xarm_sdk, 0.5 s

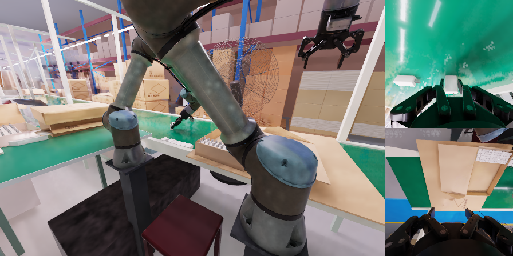R 369 -370 422, 47 -1 -88, 0 100 -1, 87. L 479 441 27, -38 60 -71, -84 -54 0, 42. Camera -347 -287 380, 79 52 -32, 55 -84 -1
right.set_servo_cartesian([368.8, -369.8, 422.4, -179.6, 27.9, -180.0])
right.set_gripper_position(844)
left.set_servo_cartesian([479.2, 441.0, 26.5, -180.0, 45.1, -57.1])
left.set_gripper_position(403)

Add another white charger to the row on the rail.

right.set_gripper_position(850)
left.set_servo_cartesian([470.0, 438.9, 57.9, -180.1, 45.2, -60.6])
left.set_gripper_position(0)
